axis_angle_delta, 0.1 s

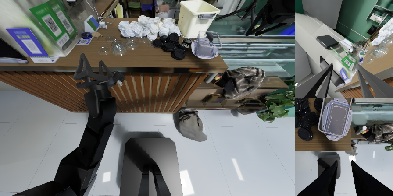R 616 -407 178, 35 0 -94, 0 -100 0, 36. L 471 214 157, 85 23 46, 52 -38 -77, 60. Base. Camera 219 27 338, 50 1 -87, 0 -100 -1

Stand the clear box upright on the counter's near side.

right position: 0.0 0.0 0.0; gripper: 3.5
left position: 0.0 0.0 0.0; rotation: -0.33 0.93 -0.14 0.1; gripper: 6.0
base: 0.9 0.3 0.0
